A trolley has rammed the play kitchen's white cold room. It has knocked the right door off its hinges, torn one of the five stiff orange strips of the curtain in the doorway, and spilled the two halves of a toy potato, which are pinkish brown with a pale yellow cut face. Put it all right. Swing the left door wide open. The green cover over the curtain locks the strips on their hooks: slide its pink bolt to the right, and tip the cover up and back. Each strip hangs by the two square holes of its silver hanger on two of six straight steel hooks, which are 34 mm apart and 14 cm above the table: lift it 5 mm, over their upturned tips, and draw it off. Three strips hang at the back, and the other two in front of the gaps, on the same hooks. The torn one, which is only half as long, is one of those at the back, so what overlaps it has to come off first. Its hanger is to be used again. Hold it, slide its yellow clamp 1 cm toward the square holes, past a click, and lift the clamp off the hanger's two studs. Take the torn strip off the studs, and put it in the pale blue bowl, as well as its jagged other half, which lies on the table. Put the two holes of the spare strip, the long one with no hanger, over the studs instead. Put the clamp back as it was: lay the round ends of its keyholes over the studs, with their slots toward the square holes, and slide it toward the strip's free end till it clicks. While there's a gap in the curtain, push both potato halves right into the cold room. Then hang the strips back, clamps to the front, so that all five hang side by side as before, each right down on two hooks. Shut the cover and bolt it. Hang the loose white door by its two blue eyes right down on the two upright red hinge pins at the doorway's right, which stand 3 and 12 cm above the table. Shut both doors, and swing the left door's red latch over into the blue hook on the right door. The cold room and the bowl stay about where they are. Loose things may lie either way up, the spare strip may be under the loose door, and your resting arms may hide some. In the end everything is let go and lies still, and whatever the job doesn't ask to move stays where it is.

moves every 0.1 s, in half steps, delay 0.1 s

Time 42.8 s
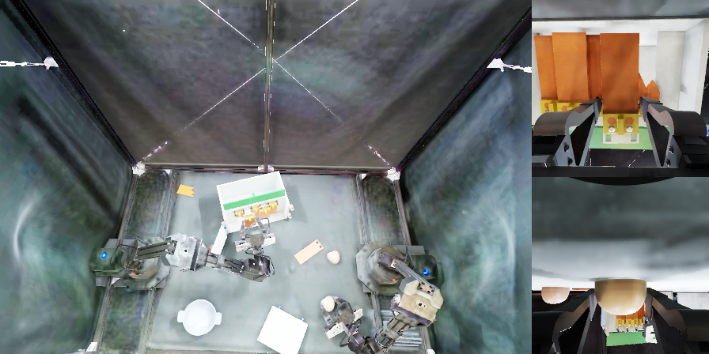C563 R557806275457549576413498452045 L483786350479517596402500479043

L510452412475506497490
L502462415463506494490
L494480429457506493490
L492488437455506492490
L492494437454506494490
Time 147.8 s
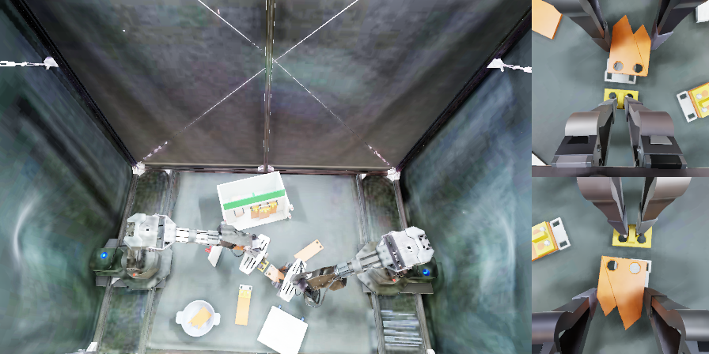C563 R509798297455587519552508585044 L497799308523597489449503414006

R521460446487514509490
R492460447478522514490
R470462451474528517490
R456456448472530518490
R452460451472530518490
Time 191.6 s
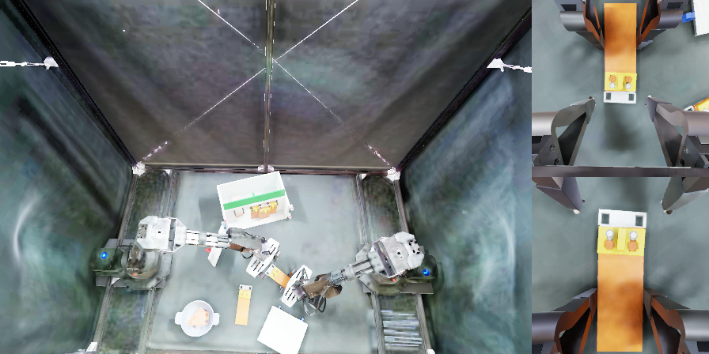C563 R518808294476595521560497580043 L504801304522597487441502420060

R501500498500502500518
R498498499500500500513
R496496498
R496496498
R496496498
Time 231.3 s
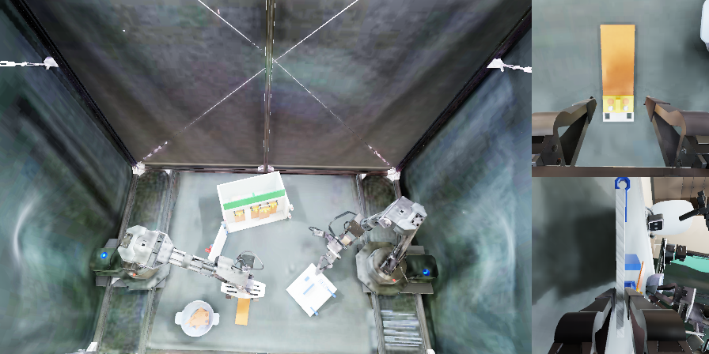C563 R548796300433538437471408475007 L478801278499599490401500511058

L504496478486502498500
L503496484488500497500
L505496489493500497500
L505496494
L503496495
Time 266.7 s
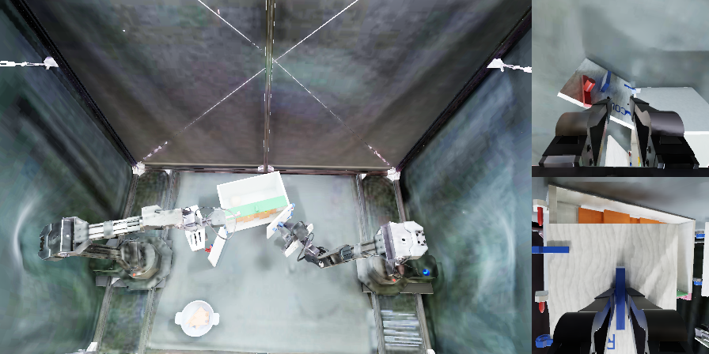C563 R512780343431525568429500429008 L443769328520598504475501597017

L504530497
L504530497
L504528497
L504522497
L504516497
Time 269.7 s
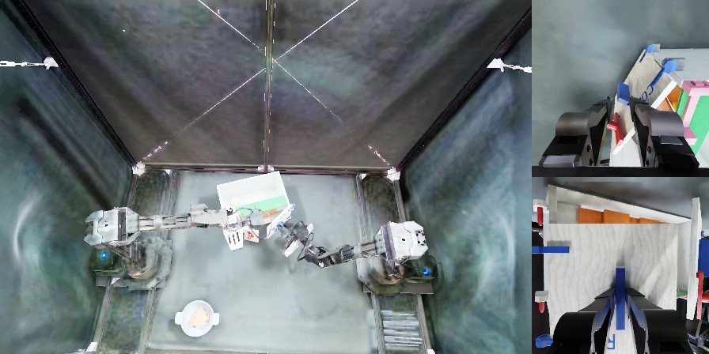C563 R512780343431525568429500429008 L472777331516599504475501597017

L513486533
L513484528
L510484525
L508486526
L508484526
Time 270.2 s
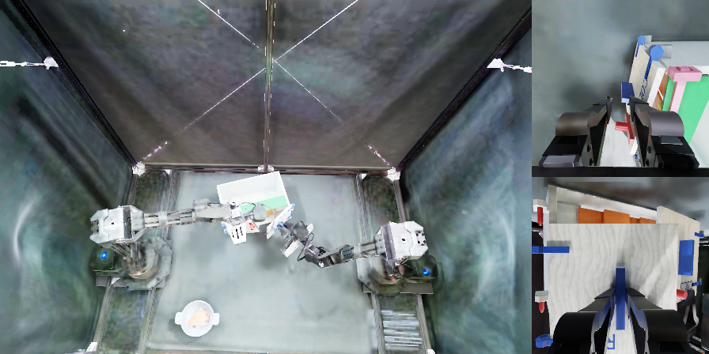C563 R512780343431525568429500429008 L474777336516599503475501597017

L507484528
L508484521
L506484516
L506484511
L504484511
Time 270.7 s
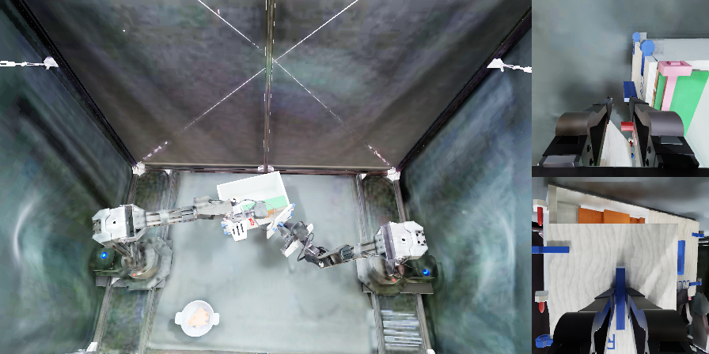C563 R512780343431525568429500429008 L475777338516599503475501597017

L503484512
L503486512
L503486512
L503486512
L503486512
L503486512
L501486512
L502488510
L501490507
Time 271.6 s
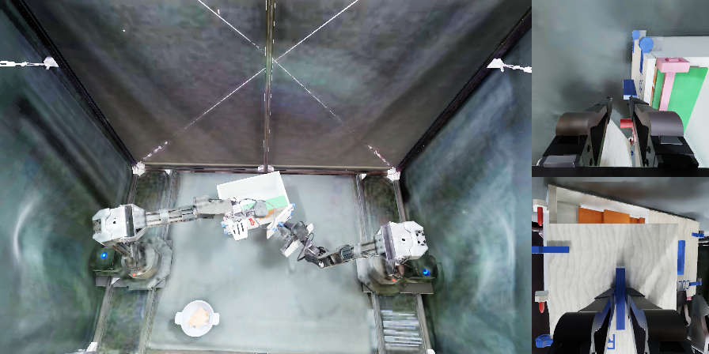C563 R512780343431525568429500429008 L476776339517598503475501597017

L499492506
L499492506
L499492506
L499492506
L499492506
L499492506
L499492506
L499494506
L497494505
L497496505
L497498505
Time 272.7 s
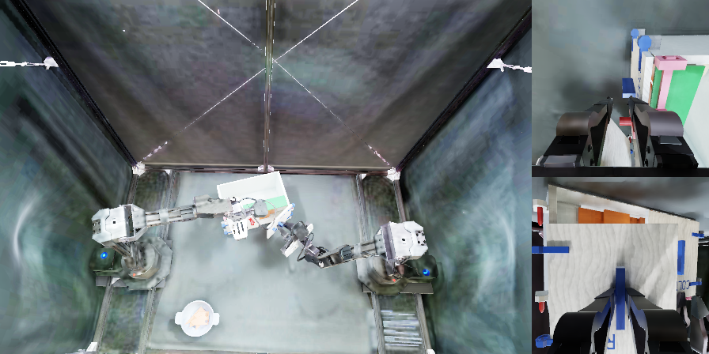C563 R512780343431525568429500429008 L476775339518598503475501597016

L498498504
L498498504
L498498504
L498498504
L498498504
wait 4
R498504499 L503508495
R499508502 L505514489
R501510503499500502493 L508518484
R499512502 L507520481
R501514503 L505524476
R503512504 L503524475
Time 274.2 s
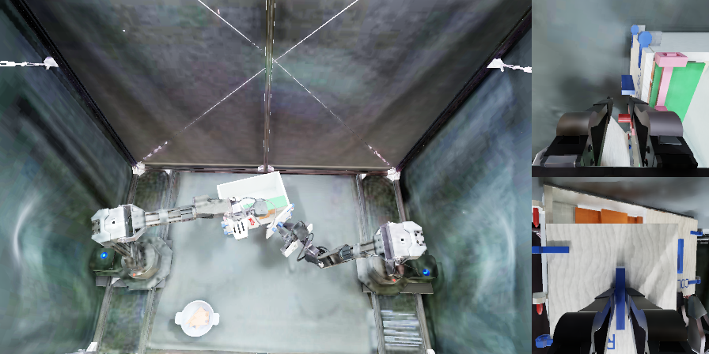C563 R511781343431524568430498429008 L477775340520598505474501597016

R502514505 L503522475
R502520505500500500493 L501522474497504505500
R503520504 L502522477497504505500
R505516504 L502522477497504505500
R505514503 L502520477
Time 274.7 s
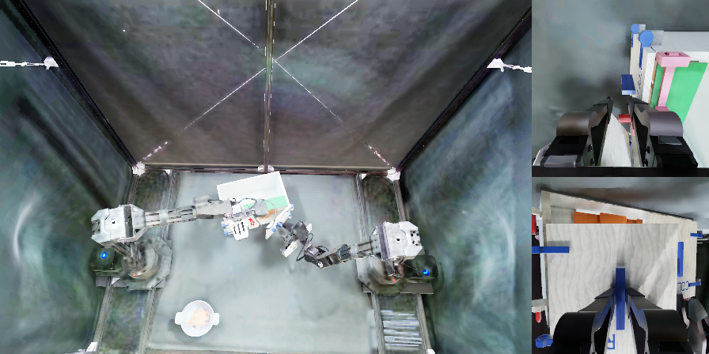C563 R511782343430523568430497429008 L477776340520598505474500597016

R507512503 L502520477
R505512503 L502520477
R505512503 L502520477
R507512503 L502520477
R507512503 L501514478
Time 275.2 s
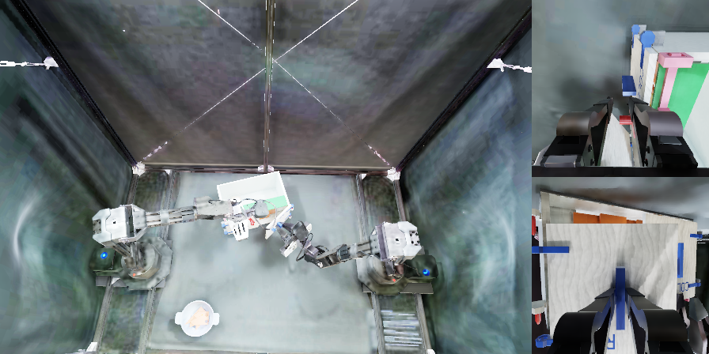C563 R511783343430523568430497429008 L477777339519598505474500597016

R507512503 L501508483
R507512503 L501506489
R507512503 L499504493
R505508503 L499504493
R504506500 L499504493
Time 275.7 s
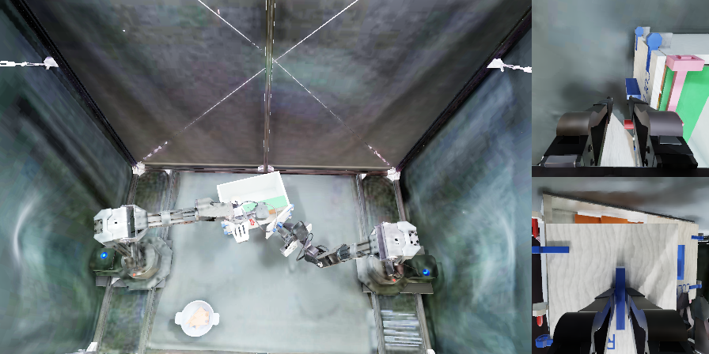C563 R511783344430523568430497429008 L477778338518598505475500597016

R503504499 L501502494
L501502494
L501502494
L501502494
L501502494
L501502494
L501502494
L501500494
L500500496
hold
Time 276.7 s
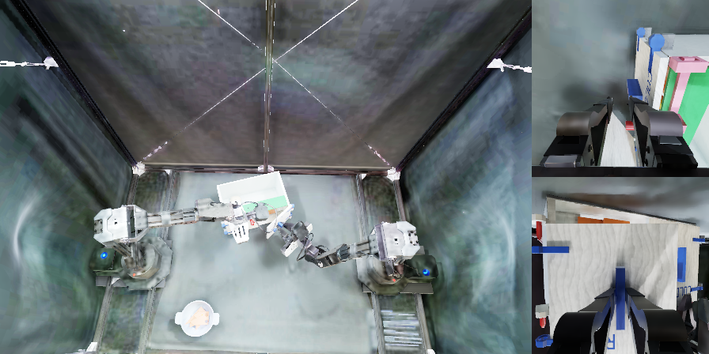C563 R512784344431524568430498429008 L477778337518598504475500597016

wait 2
R498506499
R498512499
R501518498
R499518497
R498518499
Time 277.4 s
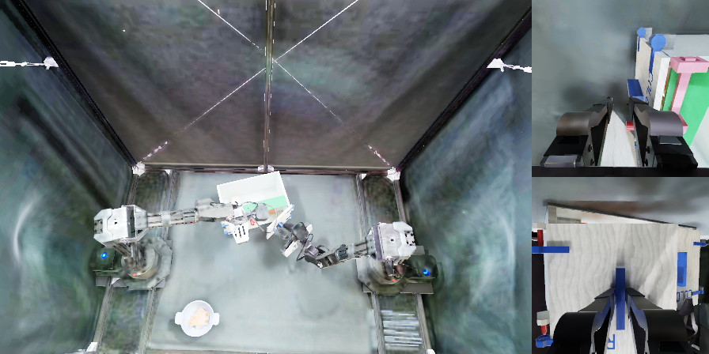C563 R512786344431524568429498429008 L477778337518598504475500597016

R500518500
R498512499
R500512500
R498514499
R498510499
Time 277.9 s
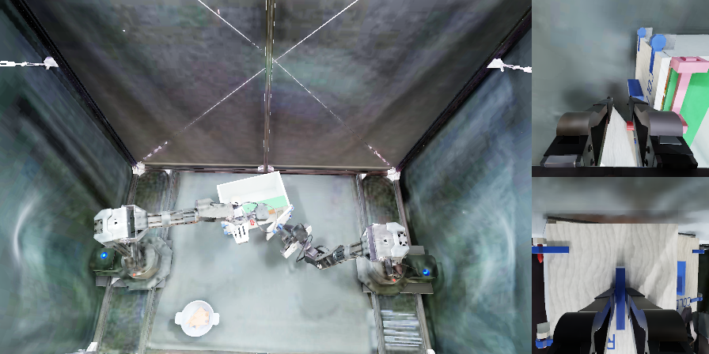C563 R512790344431524568430498429008 L477778337518598504475501597016

R498506499
R498504499
R500506500
hold
R500504500
R500504500
R500504500
R500504500
R500504500
R500504500
hold
R498504499
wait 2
R492502507500516500493
R486502516500530500493
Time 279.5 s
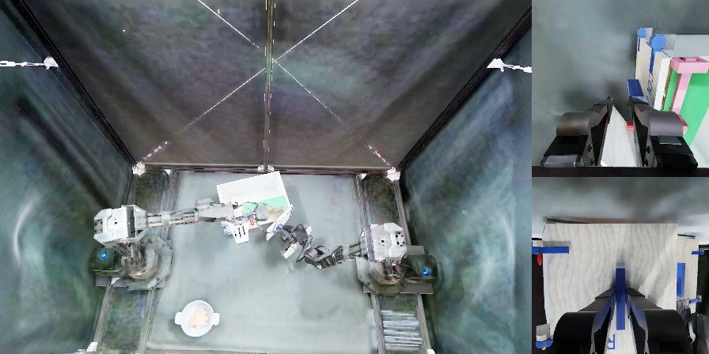C563 R511790344431523569429498430008 L477778337518598504475501597016

R484502521500540500493
R483502523500542500493
R491502515500528500493
R493502514500526500493
R493502514501526498493
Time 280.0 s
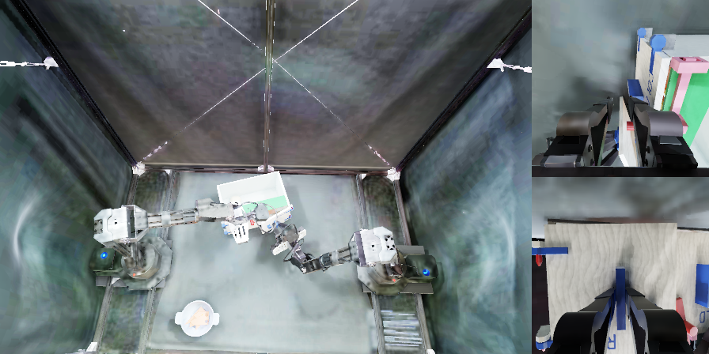C563 R508790348450523584414498449008 L477778337518598504475501597016

R493502514499528497493
R495502515499526497493
R495502515498526499493
R495502515500526500493
R497500512500522500493
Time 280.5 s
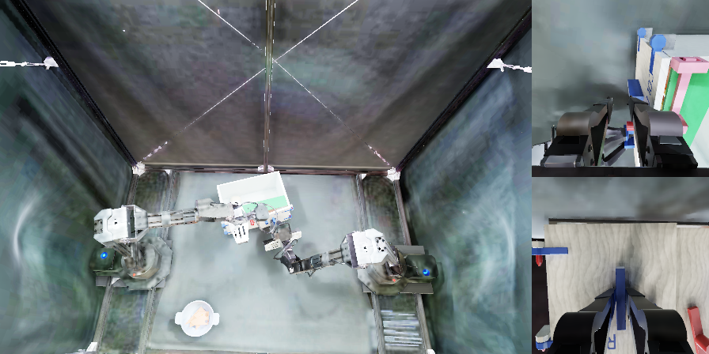C563 R506790351467523592406498466008 L477778337518598504475501597016

R499502506500514500493
R501502503499506497493
hold
hold
hold
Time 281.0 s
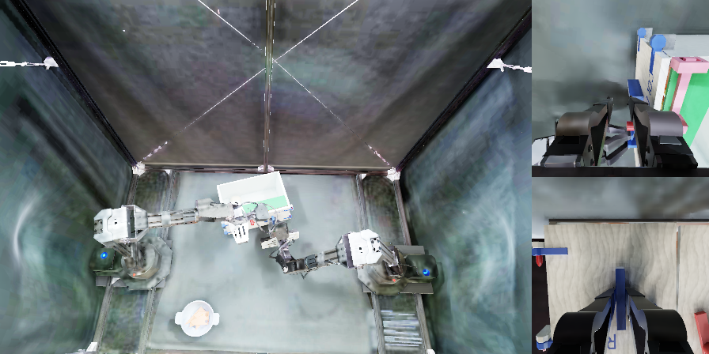C563 R506790352473523594404498473008 L477778337518598504475501597016

R502500501498502499523
R503502499498502499523
R498498499500500500516
R496490500
R496488500
R496486500
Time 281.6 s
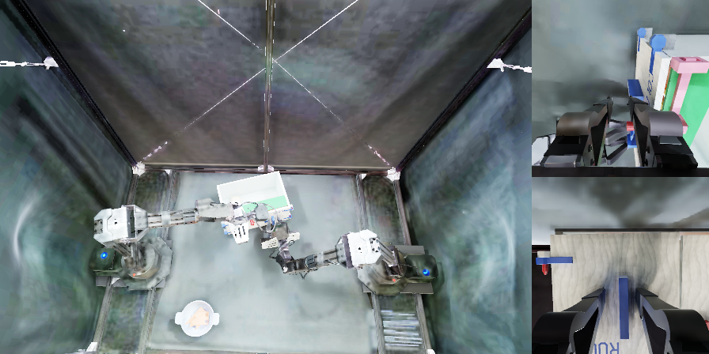C563 R507792352475525593403498475029 L477778337518598504475501597016

R496486500
R502478472
R510470445
R512466437506496501500
R519454436505496503500
R529448438
R526450448
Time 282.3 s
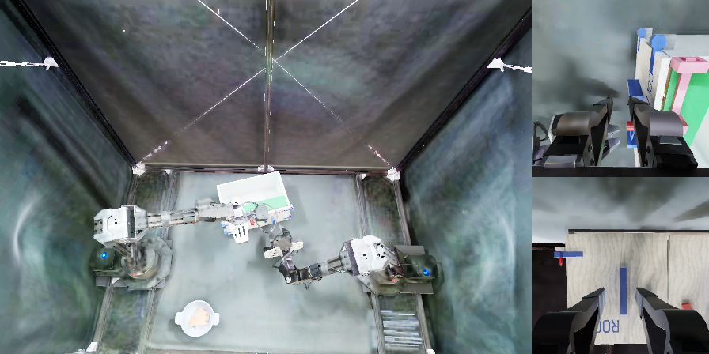C563 R510790342475525593403498475029 L477778337518598504475501597016

R530448446
R533450449
R531450453
R519462469
R517464477
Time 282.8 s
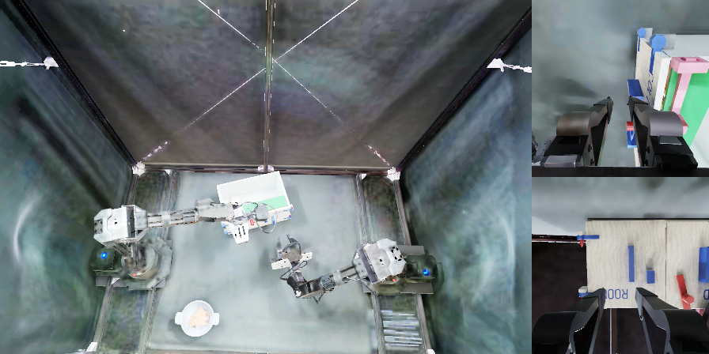C563 R516783330475525593403498474029 L477778337518598504475501597016

R516466479
R516466476
R515470478
R512474484
R509474485
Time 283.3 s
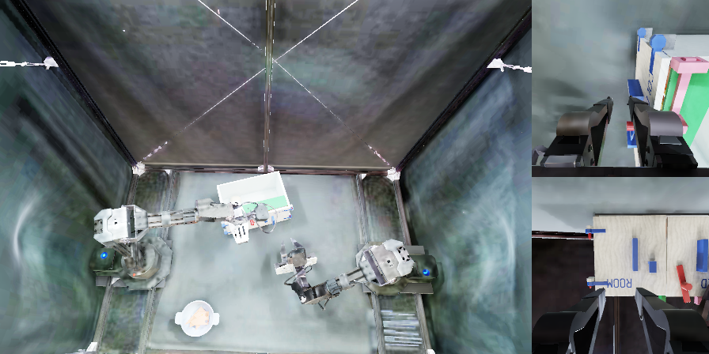C563 R519780326475525593403498475029 L477778337518598504475501597016

R509474486
R509476486
R509474486
R507478490
R504480495
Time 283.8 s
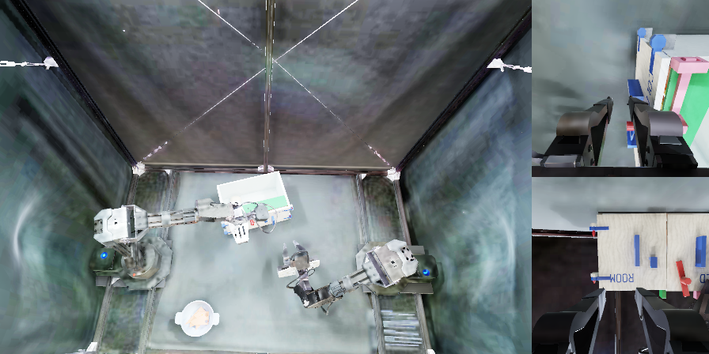C563 R521778323475525594403498475029 L477778337518598504475501597016

R503484499
R502484501
R500484500
R500484500
R500484500
R500484500
R500484500
R500486500
R499492497
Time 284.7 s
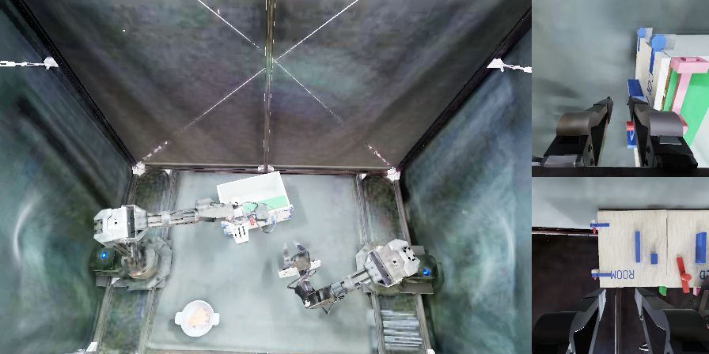C563 R522777323475524594403498475029 L477778337518598504475501597016

R501496498
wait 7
L518498504
L536498508
L550500512
L553500514
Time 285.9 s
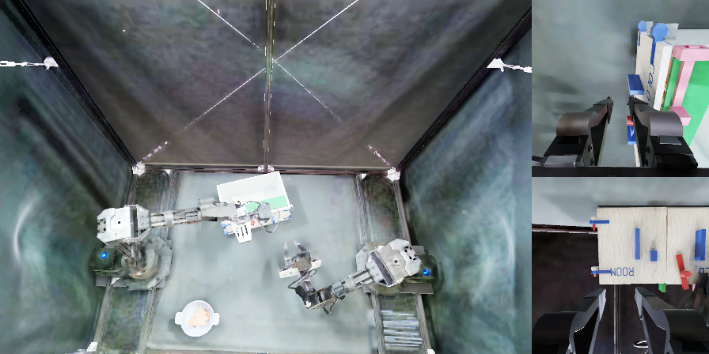C563 R522776323474524594403498474029 L480778338518598504475501597016

L553502514
L554502512
L538502509
L533504509
L533504509
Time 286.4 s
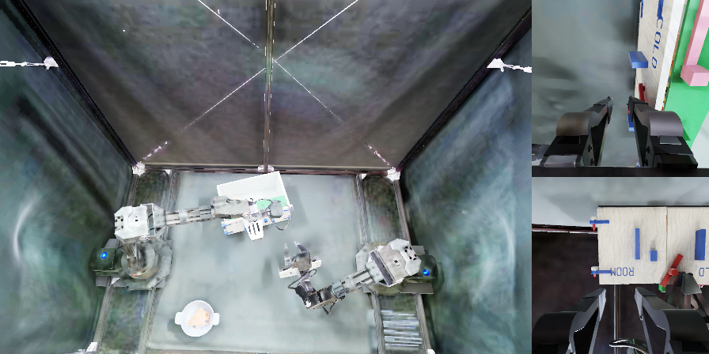C563 R522776323474524594403498474029 L490778340517598504475500597016

L532504508
L523508507
L515512505
L513514506
L511514505
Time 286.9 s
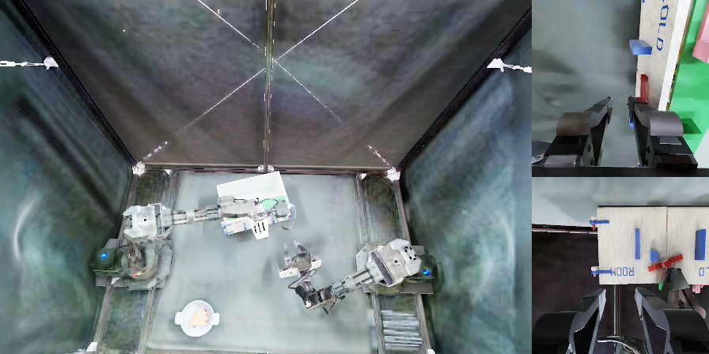C563 R522776323474524594403498474029 L494780341517598504475500597016

L511514505
L508516506
L506512505
L502508505
L500506504
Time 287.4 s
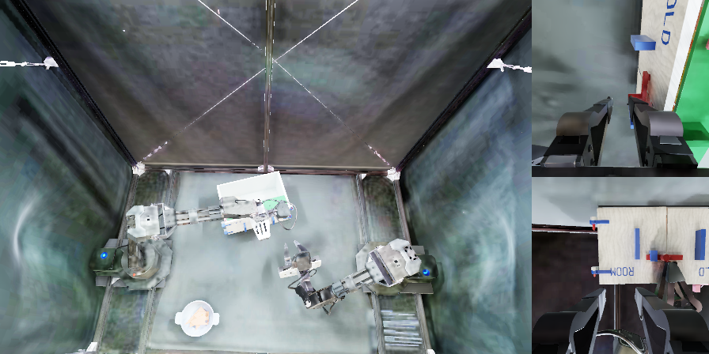C563 R522776323474524594403498474029 L495783341518598504475500597016

L498506504
L498506504
L498506504
L498506504
L498506504
L500504504
L500504504
L498504504
L498504504
L498506504
L500504504
L499466484500498500500
L496428465501496498500
L466406460503490495500
L439396460505484489500
L421418472505482489500
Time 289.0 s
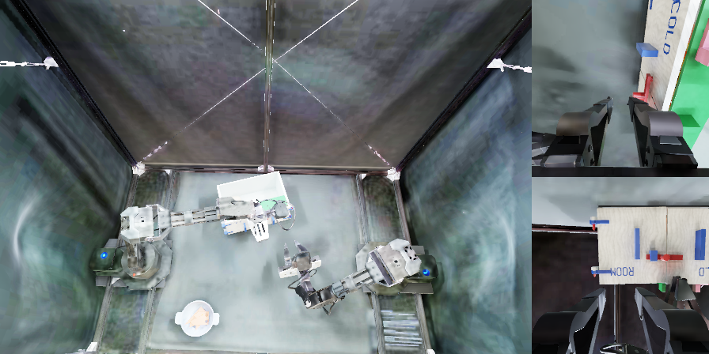C563 R522776323474524594403498474029 L491774337517598505470500595016

L419440480504484491500
L424454482503484493500
L424462482503484493500
L423468479505484494500
L425472480505484494500
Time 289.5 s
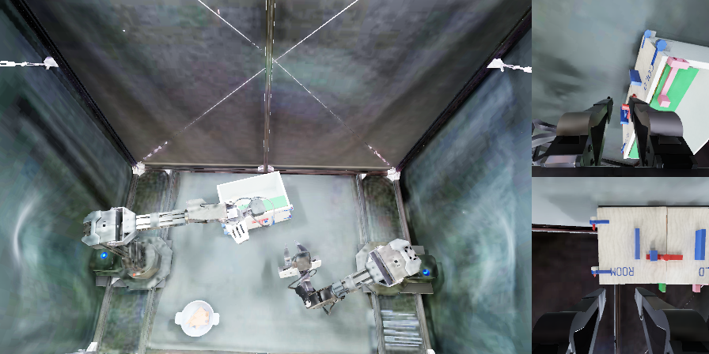C563 R522776323474524594403498474029 L474763333522597510457500590016

L423476479505484494500
L421482480504484495500
L421486480504484495500
L420492482504484495500
L419496484504484495500
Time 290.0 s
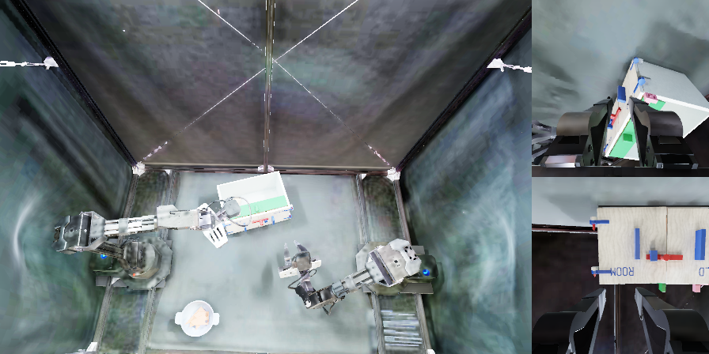C563 R522776323474524594403498474029 L457758329525595516444501583016

L425500485504484497500
L450502490503490499500
L458508491503492499500
L462512491502492501500
L464510492502492501500
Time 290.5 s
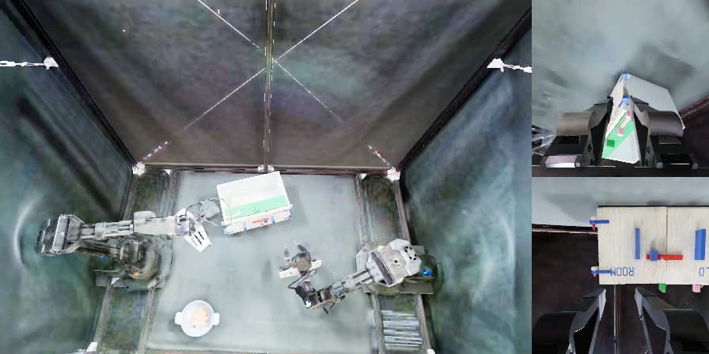C563 R522776323474524594403498474029 L444758327527594520436502577016

L470510493504494502500
L476510495
L480510495502496501500
L482510496
L484508497504496502500
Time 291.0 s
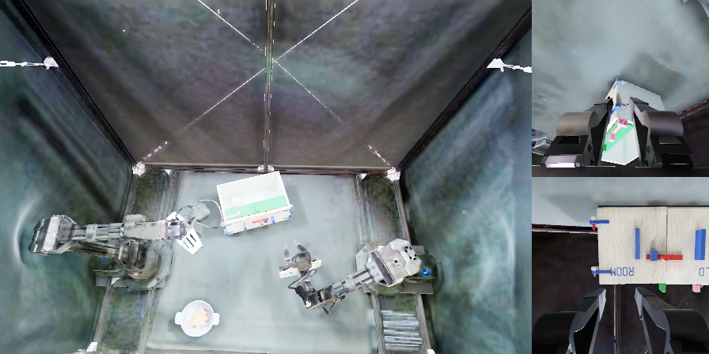C563 R522776323474524594403498474029 L438759325528594521433503574016

L484508497
L486506496503498504500
L492508498
L496506500
L498506499
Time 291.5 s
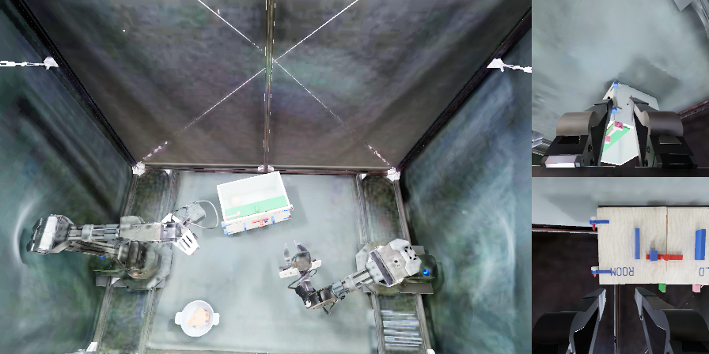C563 R522776323474524594403498474029 L435760325527593523431503572016

L500504500
L500506500
L500506500
L500506500
L500504500
L500504500
L502504501
L502504501
L502504501
L502504501
L502504501
hold
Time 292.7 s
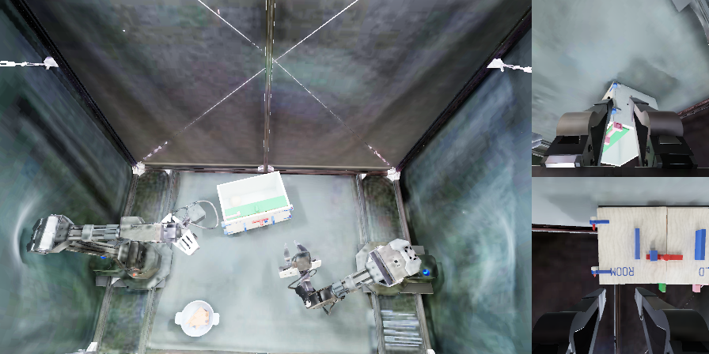C563 R522776323474524594403498474029 L435760325527594523431502572016

hold
hold
hold
hold
hold
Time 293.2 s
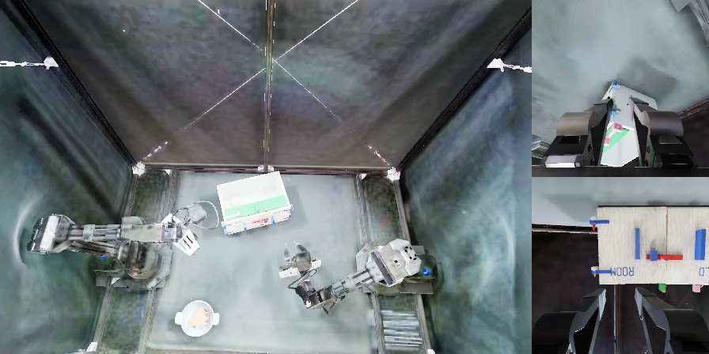C563 R522776323474524594403498474029 L435760325526594523431501572016

hold
hold
hold
hold
hold
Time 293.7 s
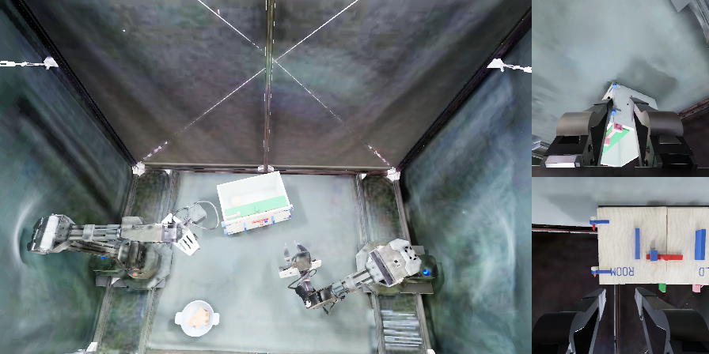C563 R522776323474524594403498474029 L435760325526594523431501572016

hold
hold
hold
hold
hold
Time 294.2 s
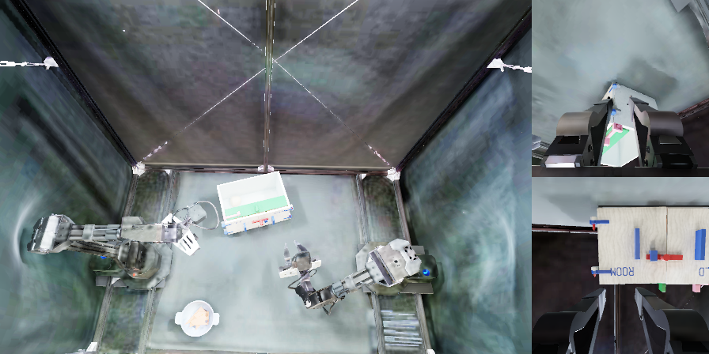C563 R522776323474524594403498474029 L435760325526594523431501572016

done
